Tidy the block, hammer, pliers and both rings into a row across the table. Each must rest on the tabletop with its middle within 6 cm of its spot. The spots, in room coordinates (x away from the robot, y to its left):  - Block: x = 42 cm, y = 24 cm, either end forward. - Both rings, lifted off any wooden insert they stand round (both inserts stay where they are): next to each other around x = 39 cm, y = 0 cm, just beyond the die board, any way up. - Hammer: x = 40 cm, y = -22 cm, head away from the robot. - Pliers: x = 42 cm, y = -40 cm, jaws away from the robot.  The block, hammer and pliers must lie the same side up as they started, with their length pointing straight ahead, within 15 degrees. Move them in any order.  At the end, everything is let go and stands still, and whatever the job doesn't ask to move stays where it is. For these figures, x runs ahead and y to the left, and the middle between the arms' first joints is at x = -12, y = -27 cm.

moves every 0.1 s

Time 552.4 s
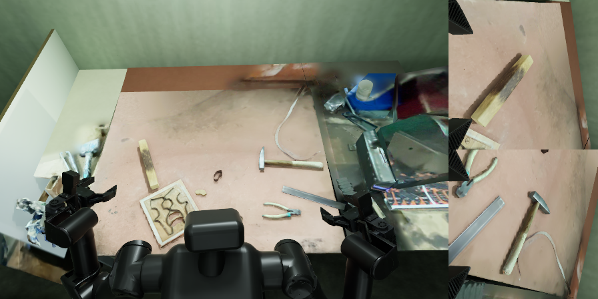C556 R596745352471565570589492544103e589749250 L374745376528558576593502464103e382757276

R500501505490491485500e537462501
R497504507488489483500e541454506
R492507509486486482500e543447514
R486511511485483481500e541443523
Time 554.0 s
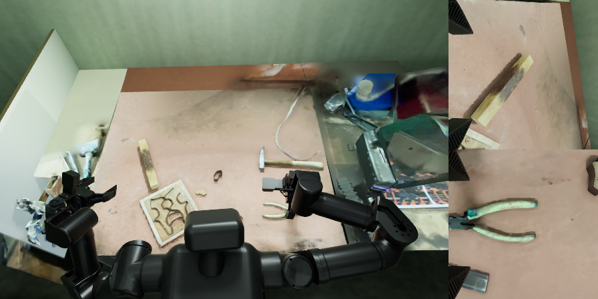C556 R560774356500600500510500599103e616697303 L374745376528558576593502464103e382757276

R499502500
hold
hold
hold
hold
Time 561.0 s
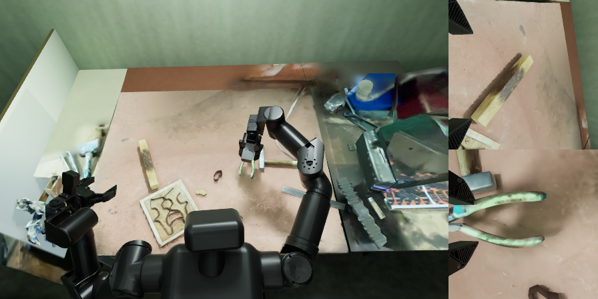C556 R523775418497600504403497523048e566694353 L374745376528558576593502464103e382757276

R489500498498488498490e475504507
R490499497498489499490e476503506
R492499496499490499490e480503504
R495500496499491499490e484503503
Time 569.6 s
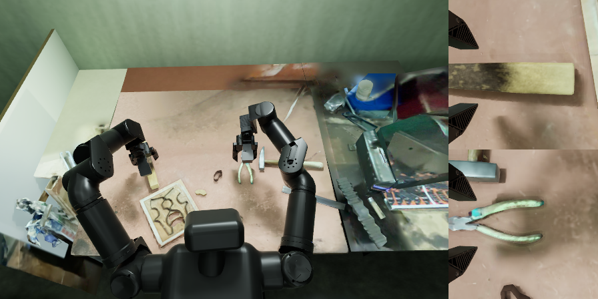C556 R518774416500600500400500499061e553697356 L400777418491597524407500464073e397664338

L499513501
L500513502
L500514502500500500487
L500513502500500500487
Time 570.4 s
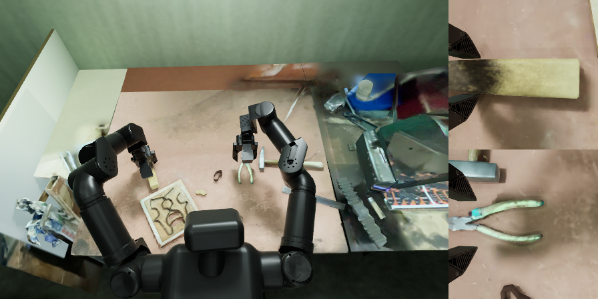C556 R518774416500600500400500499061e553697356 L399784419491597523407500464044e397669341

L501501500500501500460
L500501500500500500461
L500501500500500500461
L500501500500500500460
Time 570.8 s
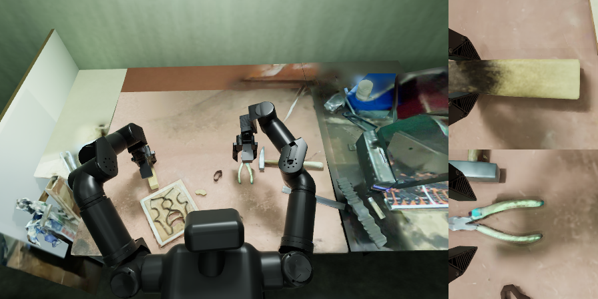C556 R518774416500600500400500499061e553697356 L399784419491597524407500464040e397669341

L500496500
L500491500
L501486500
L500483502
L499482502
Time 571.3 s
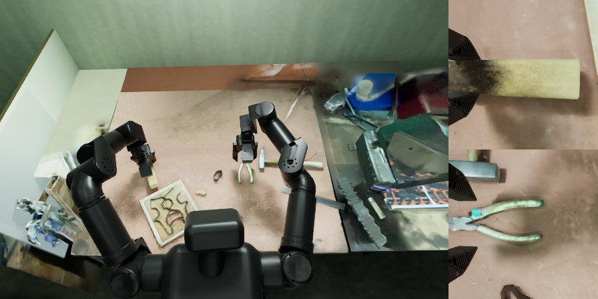C556 R518774416500600500400500499061e553697356 L399781418491597523406500465040e397667340

L499482502
L499481503
L498481503
L498481503
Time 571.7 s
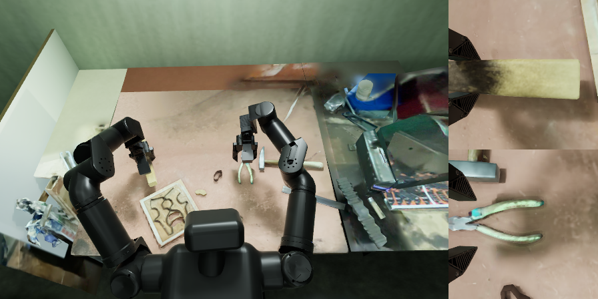C556 R518774416500600500400500499061e553697356 L399775418491597523406500465040e397665339

L498482503
L499487503
L499493503
L499497502
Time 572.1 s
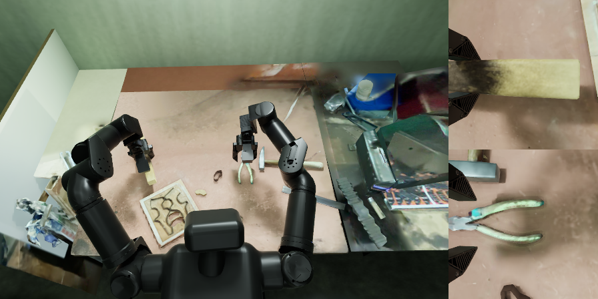C556 R518774416500600500400500499061e553697356 L399771418491597523406500465040e397663338

L499497502
L499497502
L499498502
L499498501
hold
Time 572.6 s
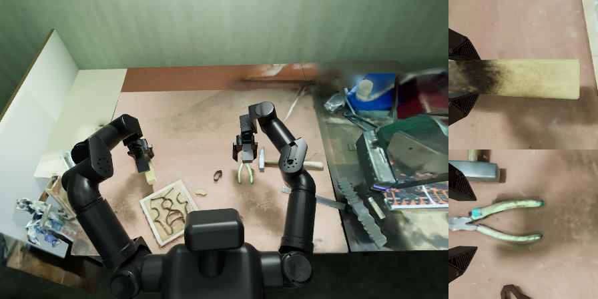C556 R518774416500600500400500499061e553697356 L399771419491597523407500464040e397663338

hold
hold
hold
L498500501e500501500
L493500505502502500490e499502501
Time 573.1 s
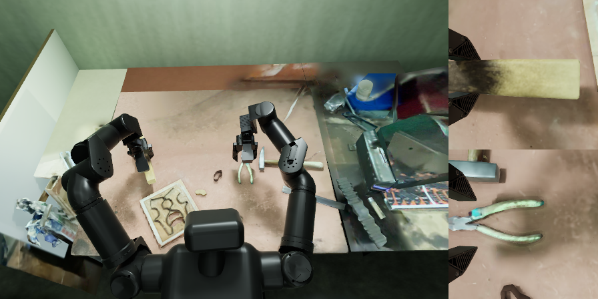C556 R518774416500600500400500499061e553697356 L399771419491597523407500464040e397663338

L485502509503505500490e497504501
L476503510504507500490e495506501
L470503510504508500490e494507501
L465503507503509501490e493508500
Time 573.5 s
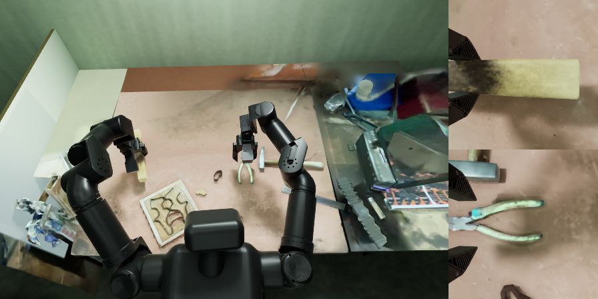C556 R518774416500600500400500499061e553697356 L390771424495595531403502476040e396665338

L462503503503510501490e492509500
L460503498501510501490e492508500
L458503492499509501490e493509500
L458502488497508501490e493510501
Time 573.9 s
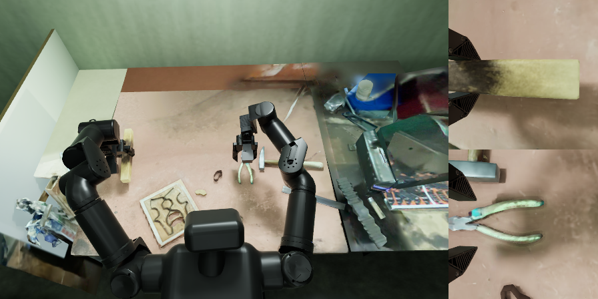C556 R518774416500600500400500499061e553697356 L374771423499595532400502491040e393668338

L460502483496507501490e493509500
L464501483496505501490e494508500
L470500483496504501490e495507500
L477499486496503501490e496505500
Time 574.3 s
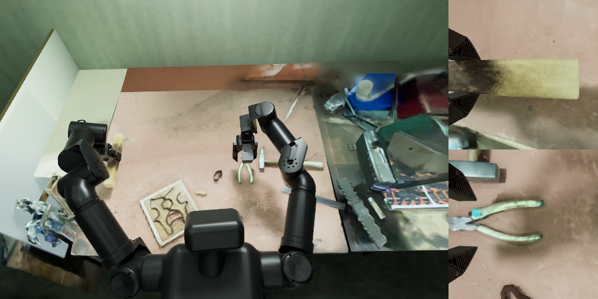C556 R518774416500600500400500499061e553697356 L361771416500596526400500499040e390671338

L486500491497502501490e498504500
L494501497e499502501
hold
hold
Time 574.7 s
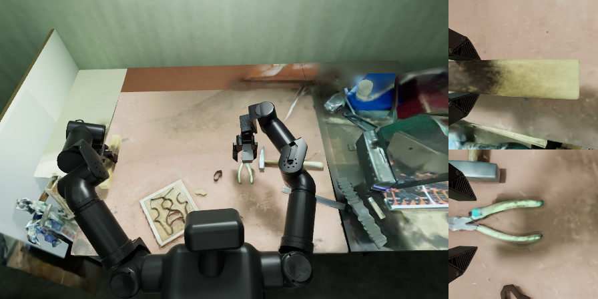C556 R518774416500600500400500499061e553697356 L358771415500597525400500500040e390672338

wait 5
L500506500
L500511500
L500515500
L501516500
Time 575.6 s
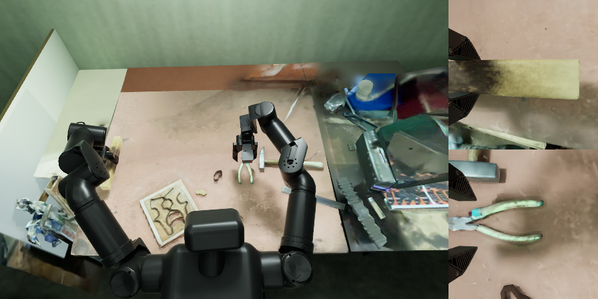C556 R518774416500600500400500499061e553697356 L358774415499597525400499500040e390673338

L501516500
L501516499
L500516500
L501516499
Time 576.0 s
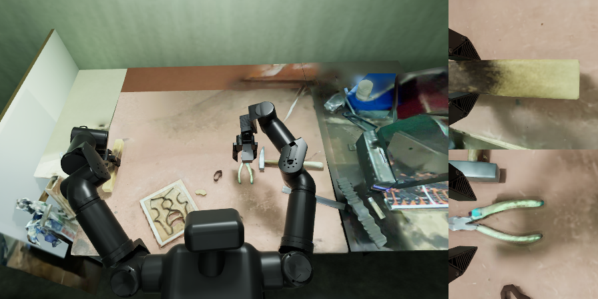C556 R518774416500600500400500499061e553697356 L358781415500597525400499500040e389677339

L500510500
L500507500
L501508501
L501506500501499499515
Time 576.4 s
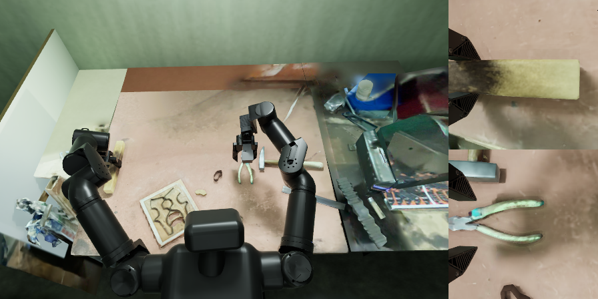C556 R518774416500600500400500499061e553697356 L358783415500597525400500500040e389678340

L500503500500499500515
L500500500500500500513
L501501499500500500506
L501502498
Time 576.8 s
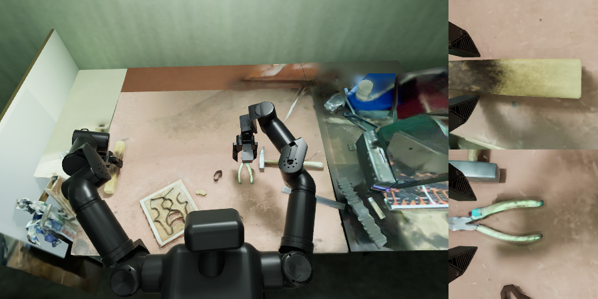C556 R518774416500600500400500499061e553697356 L358784415499597525400500500053e389678340

hold
hold
hold
L500496499
L500491498
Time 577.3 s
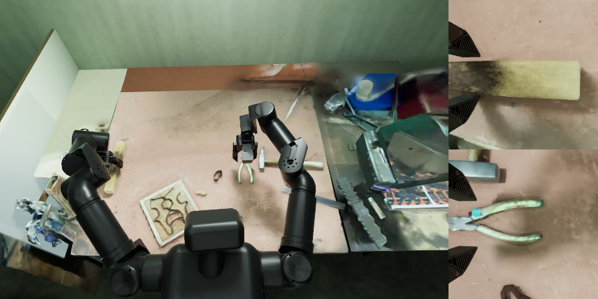C556 R518774416500600500400500499061e553697356 L359783415500597525400500499053e388678339

L499487498
L498486497
L499485497
L500485497
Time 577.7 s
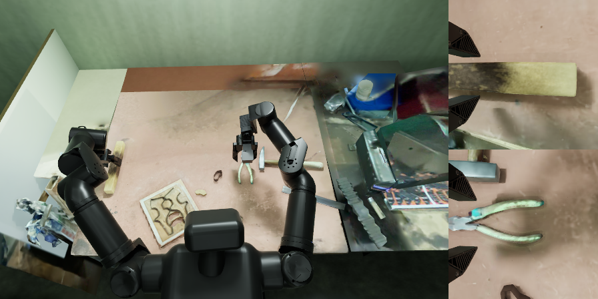C556 R518774416500600500400500499061e553697356 L358779414500597525400500499053e388675338

L499485497
L499485497
L499491498
L500496499
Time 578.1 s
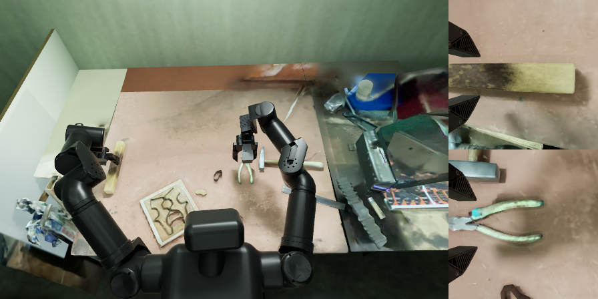C556 R518774416500600500400500499061e553697356 L358774414500597526400500499053e388671336

hold
hold
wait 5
L508501504500502500500e503501502
L531504513500504500500e508500506
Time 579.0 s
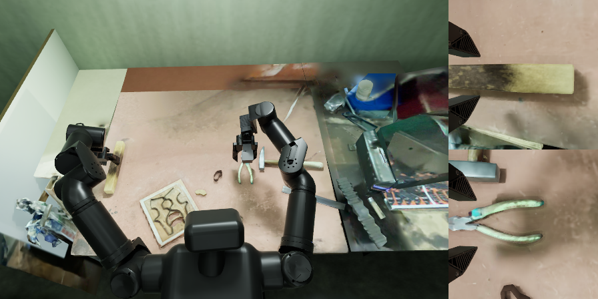C556 R518774416500600500400500499061e553697356 L360774414499597525400499500053e389671337

L566508525501508499500e516498511
L602510530501512498500e524497514
L628510526501516498500e529496516
L648508516501518497500e534496517
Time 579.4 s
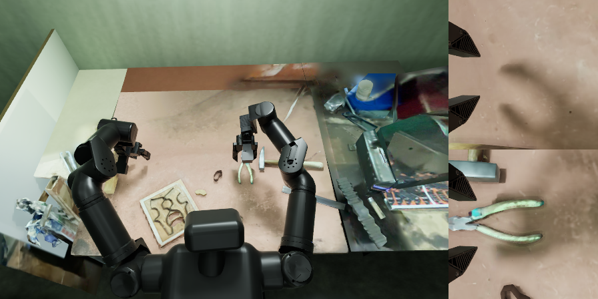C556 R518774416500600500400500499061e553697356 L400777423504596526401499516053e398670342

L657505500500520498500e537497516
L657501481499521499500e538498515
L649497465498520499500e537499513
L631494455498519499500e534500510
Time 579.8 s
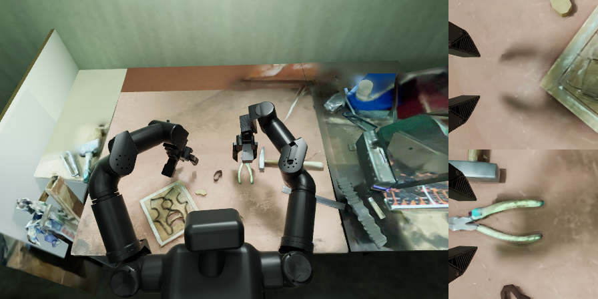C556 R518774416500600500400500499061e553697356 L458776414510597524409499542053e412669347

L606492452499517499500e528500507
L578492458499513499500e521500504
L546494472499508500500e513500503
L520498488500504500500e506501501
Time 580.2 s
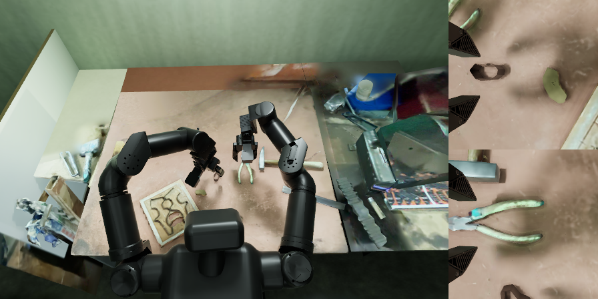C556 R518774416500600500400500499061e553697356 L484774400513597521417499555053e420668348

L506500496
hold
hold
hold
hold
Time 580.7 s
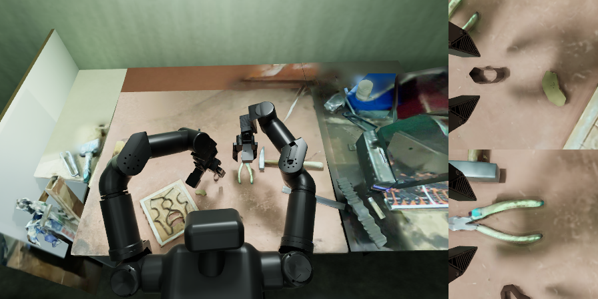C556 R518774416500600500400500499061e553697356 L485774399513597521417499556053e421669349

hold
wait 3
L500505501
L500510502
L500514502500501500500
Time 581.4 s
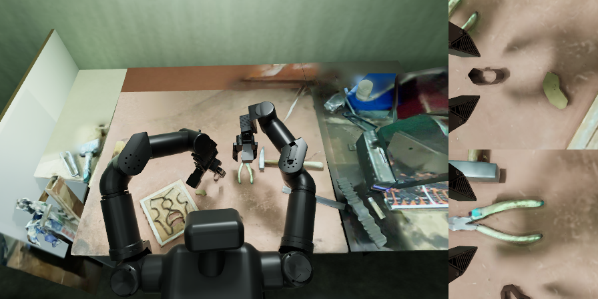C556 R518774416500600500400500499061e553697356 L485775399514597521417500556053e421670349

L500515502e495519507
L500515502499501500500e494521507
L501515501
L500514502499501500490
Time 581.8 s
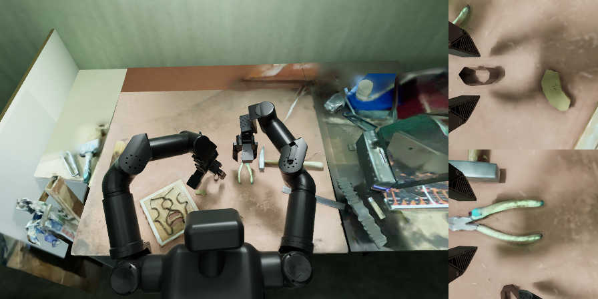C556 R518774416500600500400500499061e553697356 L486781400515597520418500557052e420677351

L500514502500501500490
L500512501500500501492e497515504
L499511501e496516504
L500506500500500499460
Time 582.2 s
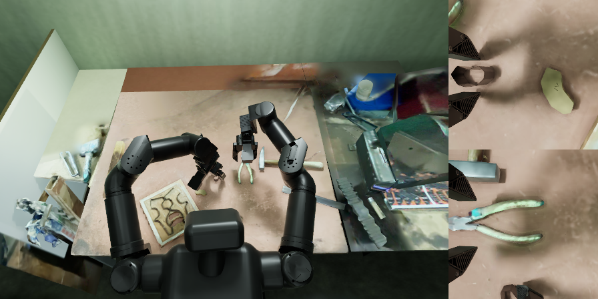C556 R518774416500600500400500499061e553697356 L486785401514597521418500558040e420681353

L499503500500500500460
L499500501500499500465
L499500501500500500473
L499500500500500500473
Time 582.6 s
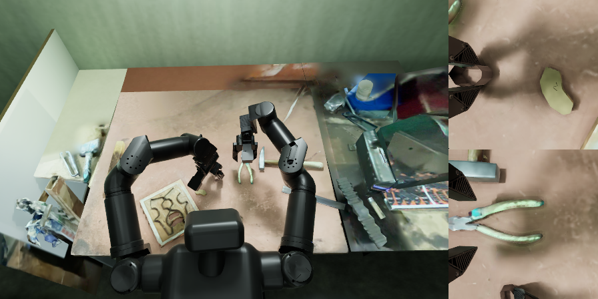C556 R518774416500600500400500499061e553697356 L486786401515597521418500558027e419682353

L499500500500500500473
L499495500
L500491500
L500486501
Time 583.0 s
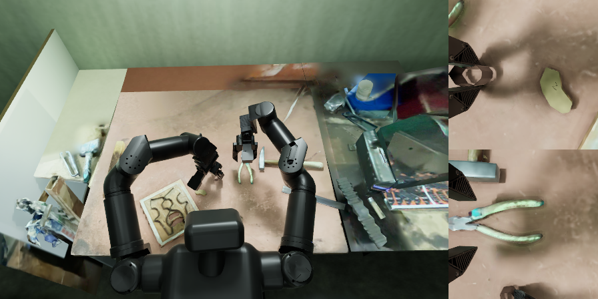C556 R518774416500600500400500499061e553697356 L486784401515597520418500558027e419681353

L500484501
L499483502e495498499
L499483502e495500499
L500485501
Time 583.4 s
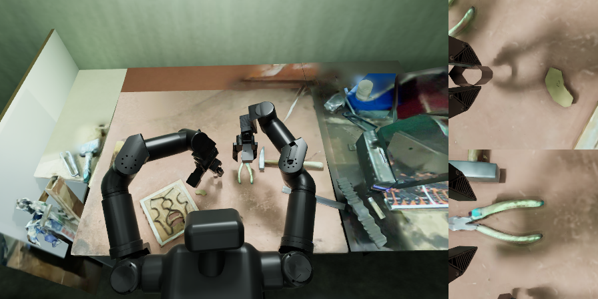C556 R518774416500600500400500499061e553697356 L486778401514597520418500558027e417679352

L500486500
L500484502
L500483502
L500489502
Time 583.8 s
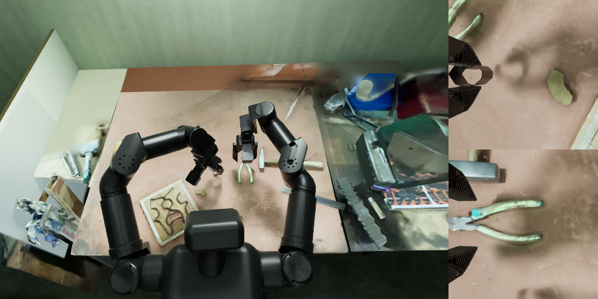C556 R518774416500600500400500499061e553697356 L486773401515597520418500558027e417677351

L500495502e498503501
Le498505501
hold
hold
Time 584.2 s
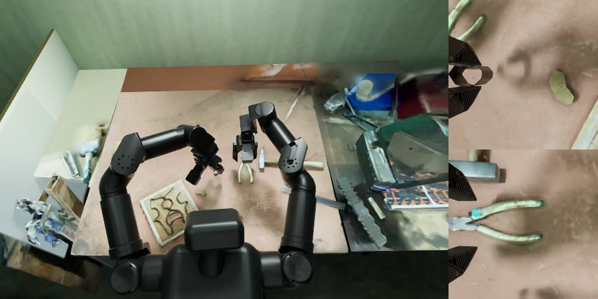C556 R518774416500600500400500499061e553697356 L486772401515597520418500558027e416677351

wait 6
L488500504500498501490e496498498
L458500514501491502490e483492493
L419498524502483504490e466484485
L388496526502476504490e453480476
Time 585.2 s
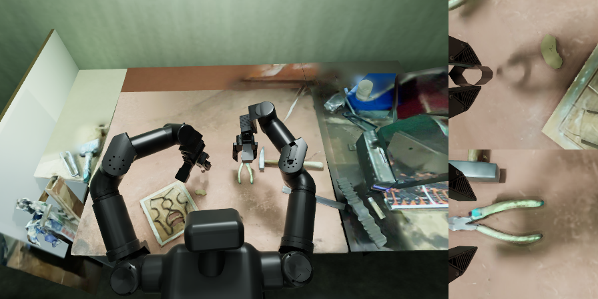C556 R518774416500600500400500499061e553697356 L465772407508597523410497544027e408674347

L373494519501472502490e447480468
L373495507501471499490e446483463
L388497496501473497490e451488461
L415500488500478497490e462493467
